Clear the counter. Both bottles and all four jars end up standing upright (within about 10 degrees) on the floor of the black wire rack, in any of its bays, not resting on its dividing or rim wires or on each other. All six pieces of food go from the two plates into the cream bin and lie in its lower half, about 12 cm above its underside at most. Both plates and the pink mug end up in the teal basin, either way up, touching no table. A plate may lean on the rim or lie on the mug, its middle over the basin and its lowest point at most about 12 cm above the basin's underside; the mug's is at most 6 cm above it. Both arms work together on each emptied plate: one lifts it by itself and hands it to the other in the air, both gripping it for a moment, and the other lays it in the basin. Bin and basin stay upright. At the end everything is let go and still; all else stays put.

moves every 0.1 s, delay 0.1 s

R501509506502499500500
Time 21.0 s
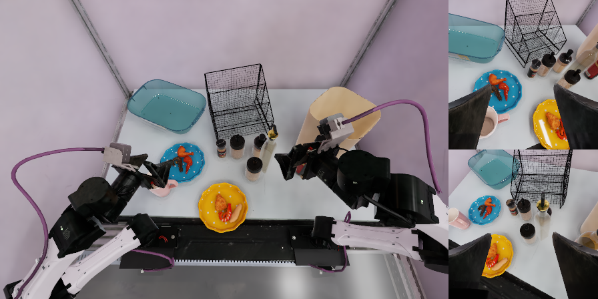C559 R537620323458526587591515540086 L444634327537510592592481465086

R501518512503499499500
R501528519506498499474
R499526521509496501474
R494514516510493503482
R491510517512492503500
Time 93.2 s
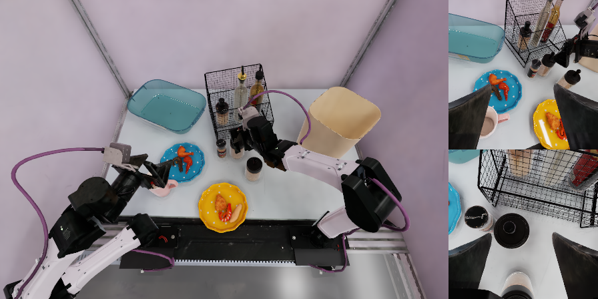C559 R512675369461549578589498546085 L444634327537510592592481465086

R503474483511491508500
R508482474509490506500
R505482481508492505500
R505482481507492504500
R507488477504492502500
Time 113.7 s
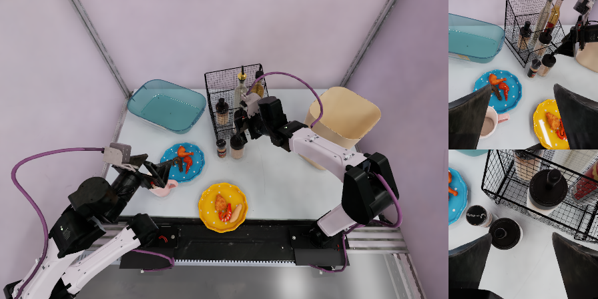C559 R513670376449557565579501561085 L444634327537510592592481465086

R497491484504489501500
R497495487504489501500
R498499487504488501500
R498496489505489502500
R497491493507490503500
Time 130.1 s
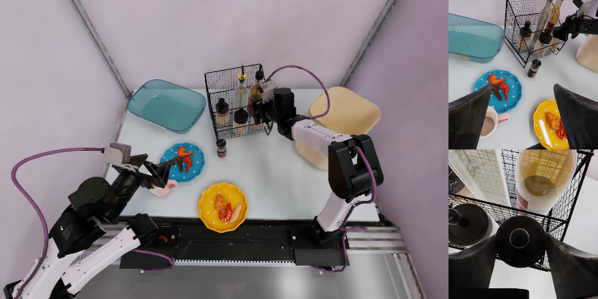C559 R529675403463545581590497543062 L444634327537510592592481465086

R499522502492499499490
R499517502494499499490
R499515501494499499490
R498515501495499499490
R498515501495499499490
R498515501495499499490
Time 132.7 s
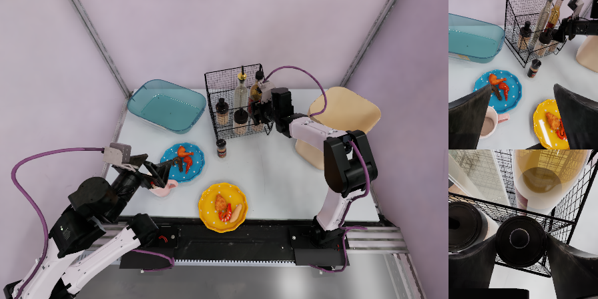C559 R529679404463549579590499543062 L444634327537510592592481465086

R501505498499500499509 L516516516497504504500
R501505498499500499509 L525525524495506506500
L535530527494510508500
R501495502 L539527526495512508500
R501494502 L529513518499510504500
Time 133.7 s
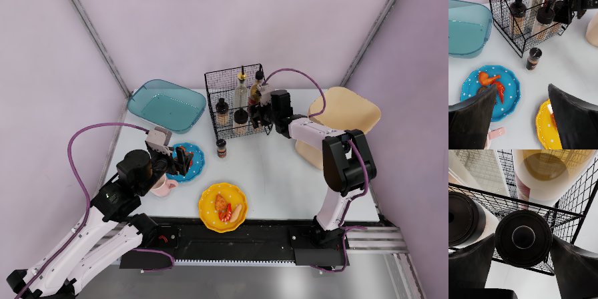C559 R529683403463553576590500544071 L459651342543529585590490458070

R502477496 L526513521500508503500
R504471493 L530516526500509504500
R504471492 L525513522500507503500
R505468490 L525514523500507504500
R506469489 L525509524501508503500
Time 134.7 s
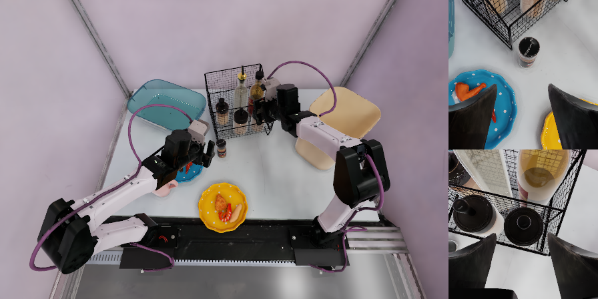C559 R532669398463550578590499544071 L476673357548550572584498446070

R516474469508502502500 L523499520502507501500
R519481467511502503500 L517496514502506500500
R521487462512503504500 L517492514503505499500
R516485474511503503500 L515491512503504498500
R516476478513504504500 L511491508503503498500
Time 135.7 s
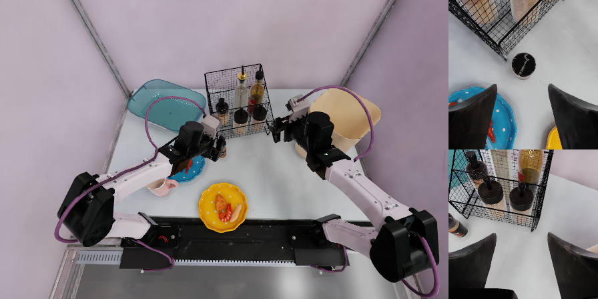C559 R543655372463526589592496540071 L483677364550554568581500441070

R529488471499509501500 L504490503503501498500
R524495476497508501500 L502495501
R526499475492508500500
R528506476486509499500
R528509477484509499500 L499501499
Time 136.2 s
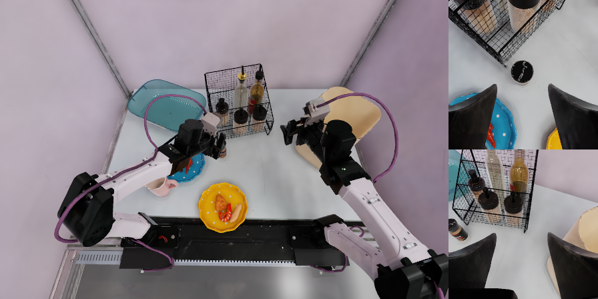C559 R553646362470520593595495532071 L485674365552551569580500440070

R526498477486508500514 L499501499
R523493478489507500514 L499501499
R520494480490506500510 L499501499
R516497482490505500500 L499501499
R512499485491503501500 L499501499
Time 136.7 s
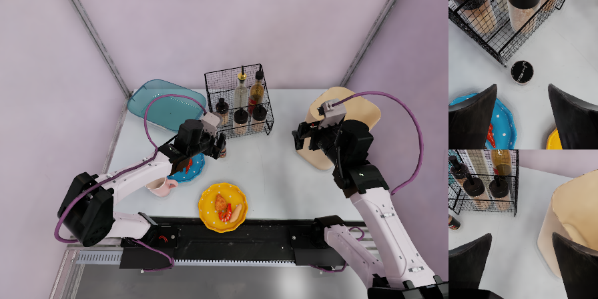C559 R561643356478529593597497524085 L485674365552551569580500440070

R509499488493502501500 L499501499
R508498489494501501500 L499501499
R506496490496500501500 L499501499
R506494491497500501500 L499502499
R505493492 L499502499
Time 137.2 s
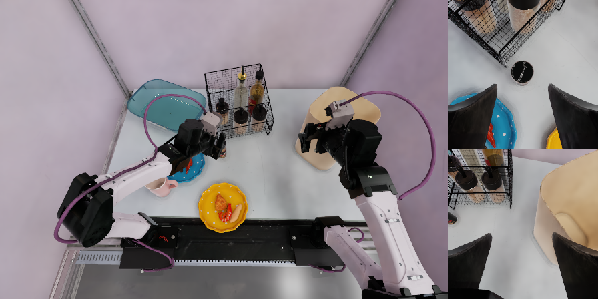C559 R566644353482534592598499519085 L485674365552550569580500440070

R505493492 L499503499
R502494494 L499503499
R500495495 L498503499
R498495497498498500500 L499501500
R498495497
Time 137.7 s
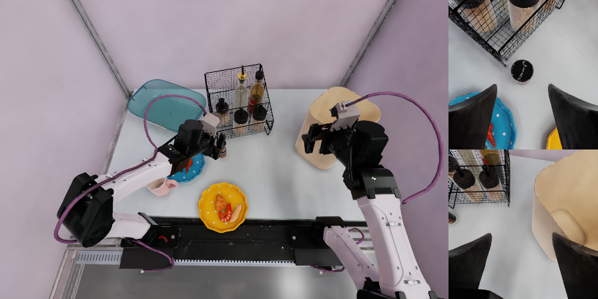C559 R568643351483535592598500518085 L485674365552551569580500440070

R498495498
R498495498
R499496499
R499499499
hold
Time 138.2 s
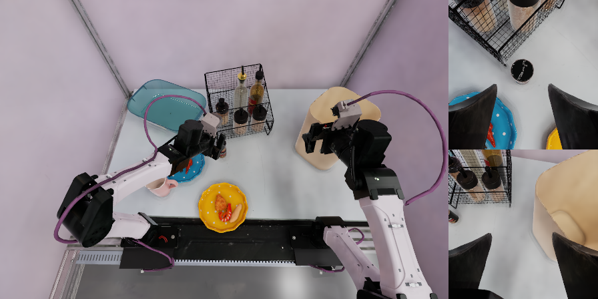C559 R568641351482534592598500519085 L485674365552551569580500440070

R500502500
hold
hold
hold
hold
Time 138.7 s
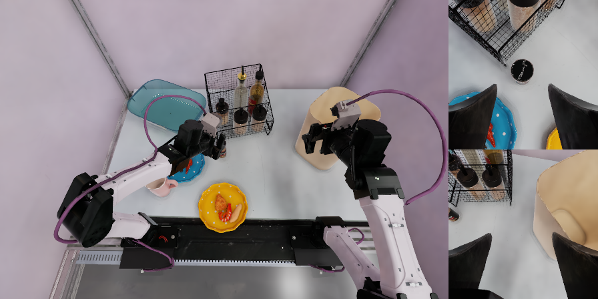C559 R567642350481536592598500520085 L485674365552551569580500440070

hold
L504510505
L507520510
L510530514
L510537514
L508533511
L508524510
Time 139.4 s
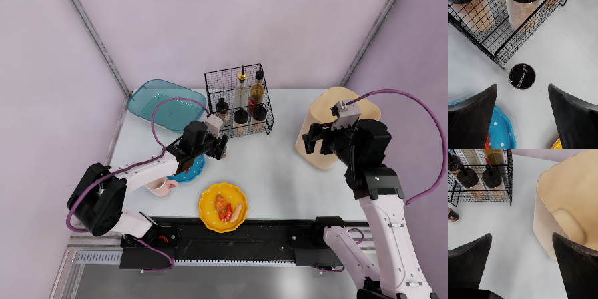C559 R567641350481536592598500520085 L487682368552552568580500440070

L507517509
L507516508
L504516505
L503515504
L502515503
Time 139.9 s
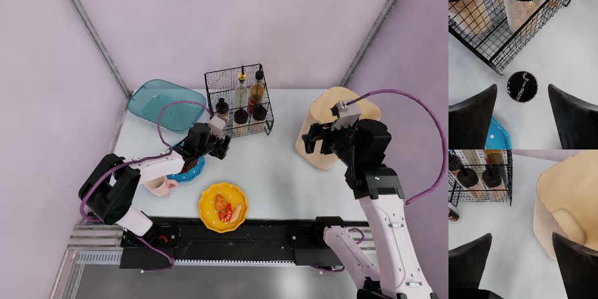C559 R567641350481536592598500520085 L489686371552550569580500440070

L502516503
L503518503
L502518503
L501515502
L500511501
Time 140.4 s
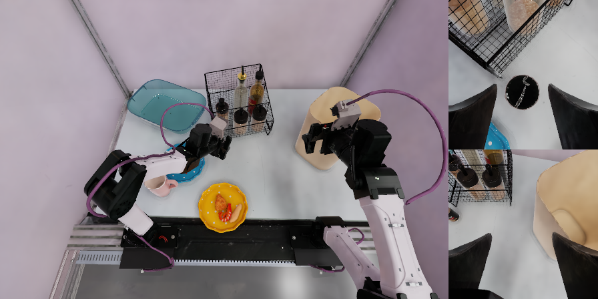C559 R567641350481536592598500520085 L490689373552550569580500440070

L500509500
L500509499
L500509499
L499508498
L499504499
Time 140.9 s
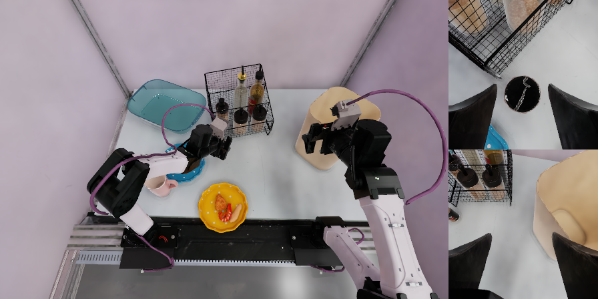C559 R567641350481536592598500520085 L491691373552550569580500440070

hold
L500500500499500500460
L500500500500500500460
L500500500500500500460
L500500500500500500461
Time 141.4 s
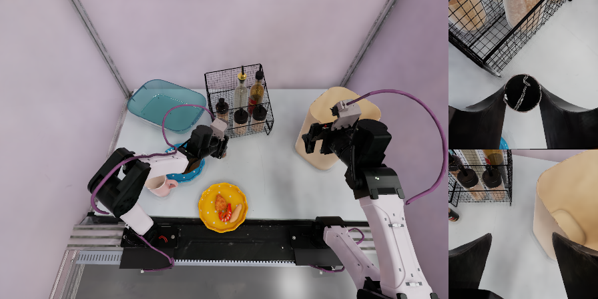C559 R567641350481535592598500520085 L490692373552551569580500440040

L500500500500500500461
L500500500500500500461
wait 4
L500488500
L500476500
L501463499
L502450498
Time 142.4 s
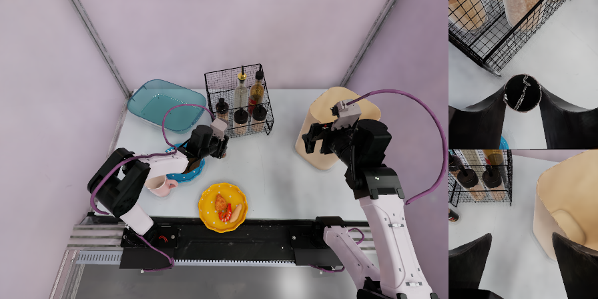C559 R567641350481535592598500520085 L490691372551552568580500440040

L505435493502498498490
L508427488503497498490
L510422489502492498490
L509421494501488498490
L503430516500480499490
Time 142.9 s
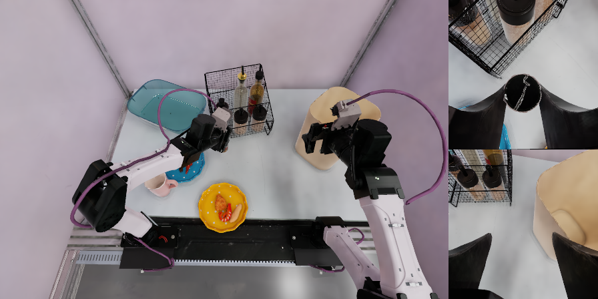C559 R567641350481535592598500520085 L494671370550551570581501441040

L497440534499475500490
L492460545498474501490
L491480544497476502490
L486493535496479502490
L484496530497482501490
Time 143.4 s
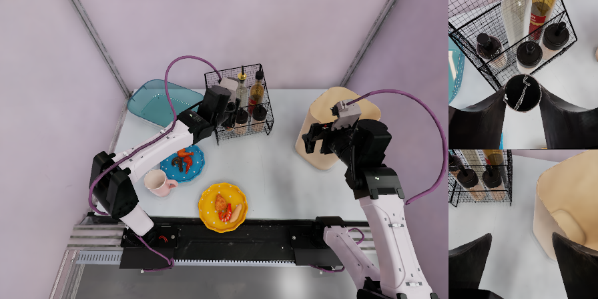C559 R567641350481535592598500520085 L498653383534550579592501460040

L487492527500485499490
L489490525502488498490
L492489518502491498490
L493491513503494498490
L493491510503495498490
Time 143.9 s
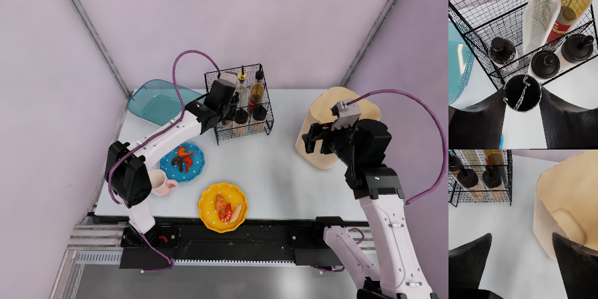C559 R567641350481535592598500520085 L495656391522554581596502472040

L494492510503496497490
L494493510503496497490
L494495511503496497490
L496497511503497497490
L497499510503497497490
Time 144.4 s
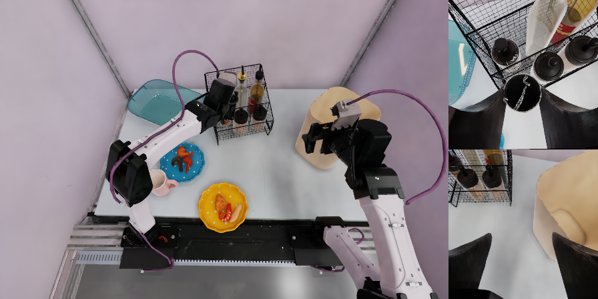C559 R567641350481535592598500520085 L494657392521554582596502474040

L497500510503498498490
L497498508503498498490
L497494507503498498490
L497492507503498497490
L498491506503498497490
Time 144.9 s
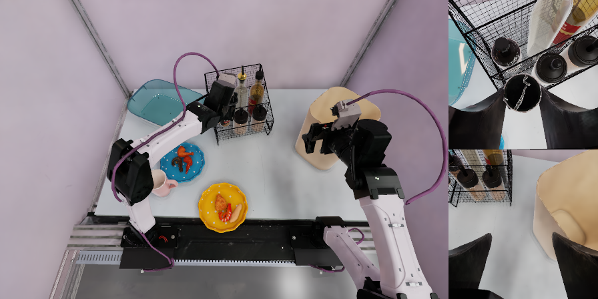C559 R567641350481535592598500520085 L494659393521554582597502474040

L497491506503498498490
L498492506503498498490
L498492505503498498490
L498493504502499498490
L499494502
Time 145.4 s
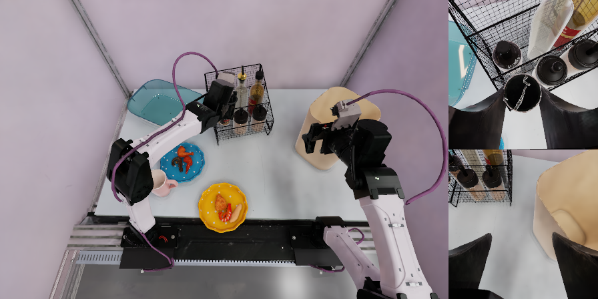C559 R567641350481535592598500520085 L494658394521553583597501475040

L499496501
L500496500
L500496500
L500496500
L500496500
L500496500
L500497500
L500497500
L500497500
L500497500
L500497500
L500497500
L501497499
L500497500
L501497500
L501497499
L500499502
L499501504
L499501505
L500504505
L501507505
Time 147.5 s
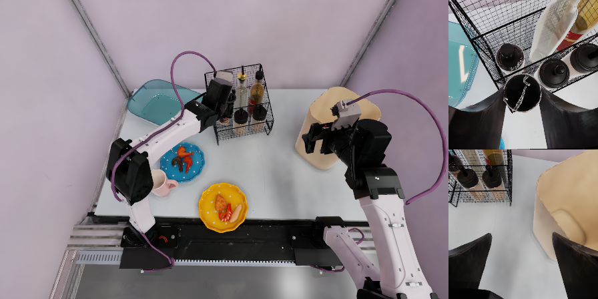C559 R567641350481535592598500520085 L492658395520552583597501476040

L503511504
L503514503
L502518502
L501523500
L501528499498501503490
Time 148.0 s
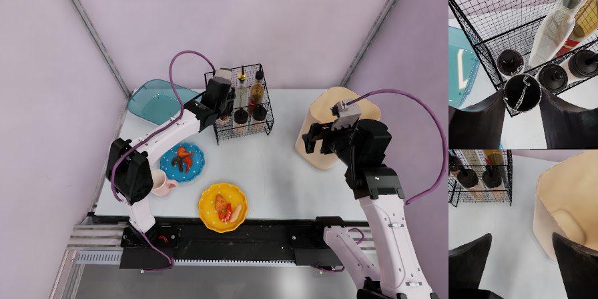C559 R567641350481535592598500520085 L493656397521549585597499477040

L500530499497501503490
L501528499498501503490
L501527499498501503490
L501528499498501503490
L501529498497501503490
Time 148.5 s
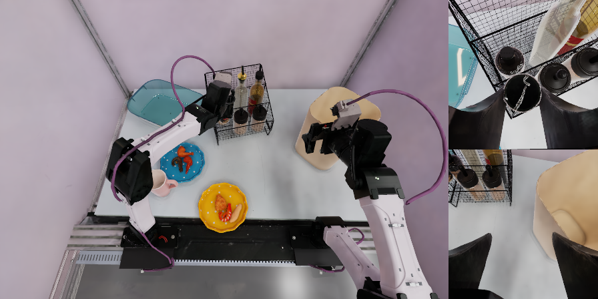C559 R567641350481535592598500520085 L493660397521549585597499477040

L501529498497501503490
L501530498497501503490
L501531498497501503490
L501532498497501503490
L501532498497501503490
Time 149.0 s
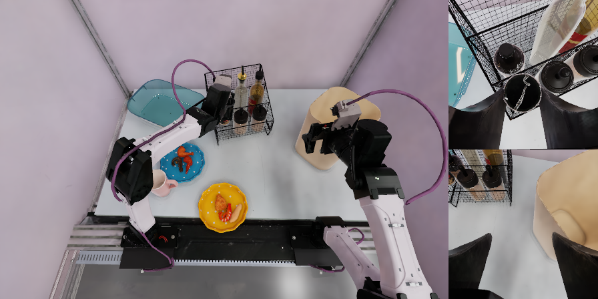C559 R567641350481535592598500520085 L493662397521548585597499477040

L501532498497501503490
L501533498497501504490
L501533498497501504490
L501534498496501504490
L501535497496501504490
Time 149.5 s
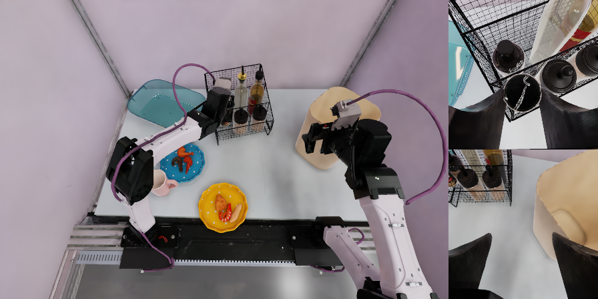C559 R567641350481535592598500520085 L493665397521548585597498477040

L501536497496501504490
L501536497496501504490
L501536497496501504490
L501535497497501504490
L501535497497501504490
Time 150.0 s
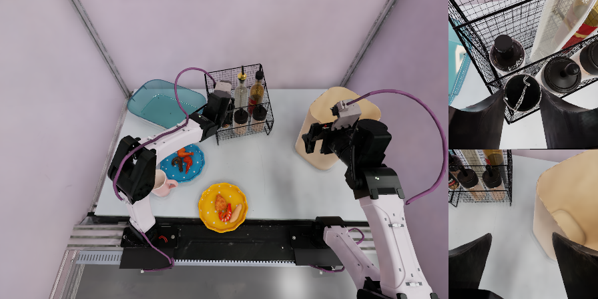C559 R567641350481535592598500520085 L493669397521548585597498477040

L501535497497501504490
L501534497497501504490
L500534496496501504490
L500534496496501504490
L500534496496501504490
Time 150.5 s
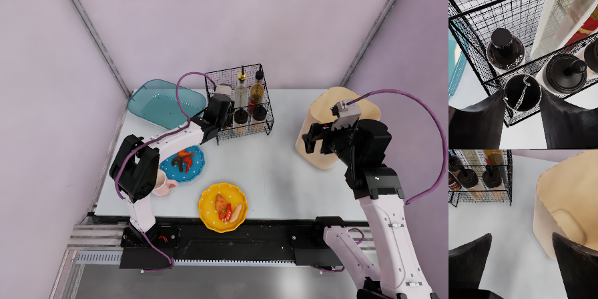C559 R567641350481535592598500520085 L493673397521548585597498477040

L500536496496501504490
L500535495496501504490
L500531495496501504490
L500528495497501504490
L500525495497501504490
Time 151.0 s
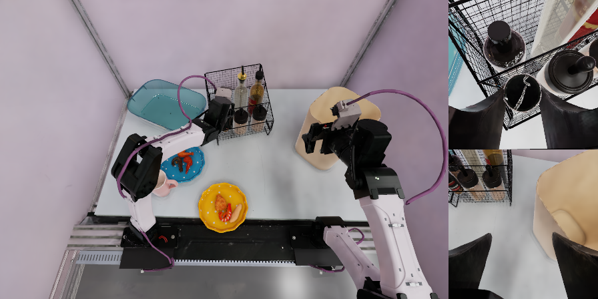C559 R567641350481535592598500520085 L493676397521548585597498477040

L500525495497501504490
L499526495496501504490
L499524495496501504490
L498517497497501503490
L499506498
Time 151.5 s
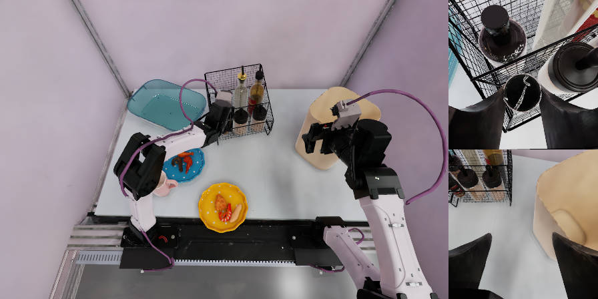C559 R567641350481535592598500520085 L493681397520550584597499477040

L499504498
L499504498
L499504498
L498504498
L499504498
L499504498
